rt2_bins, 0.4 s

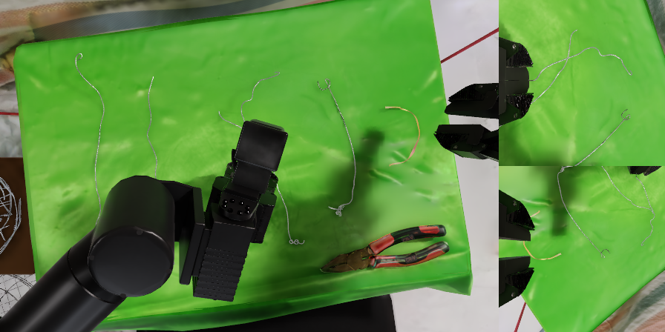R 417 -298 124, 23 38 -89, 86 -51 1, 19. L 382 -17 60, 34 -16 -93, -43 -91 0, 0. Camera 354 -13 773, 6 0 -100, -14 -99 -1

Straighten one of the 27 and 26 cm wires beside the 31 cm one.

0 123 125 136 128 128 128 192 128 128 128 128 128 128 255
